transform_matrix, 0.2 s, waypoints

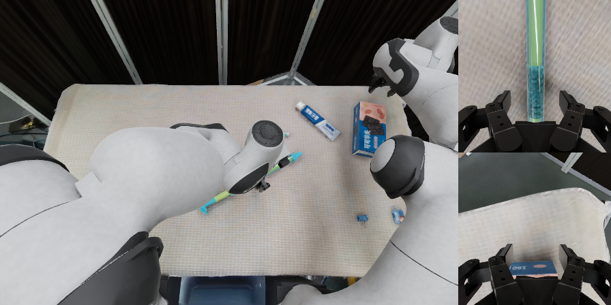R 744 -563 76, 11 -3 -99, -20 -98 1, 60. L 387 -81 56, 0 1 -100, -85 -52 0, 64. Camera 152 -10 852, 37 1 -93, 5 -100 1
right matrix: 0.973 -0.205 0.108 0.744 -0.202 -0.979 -0.033 -0.563 0.112 0.010 -0.994 0.076; gripper: 0.060
left matrix: 0.525 -0.851 -0.003 0.387 -0.851 -0.525 0.007 -0.081 -0.008 -0.001 -1.000 0.056; gripper: 0.064

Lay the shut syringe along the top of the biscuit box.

right matrix: 0.977 -0.182 0.111 0.749 -0.181 -0.983 -0.020 -0.559 0.113 -0.001 -0.994 0.075
left matrix: 0.525 -0.851 -0.003 0.388 -0.851 -0.525 0.008 -0.081 -0.008 -0.001 -1.000 0.056
